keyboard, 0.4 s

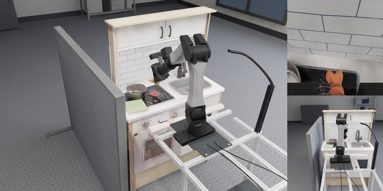R 82 737 1328, -45 65 61, 81 0 59, 17. Camera 801, 0 53 85, 100 -1 0

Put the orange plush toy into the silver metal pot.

> d2 s12 k1 l1 x6
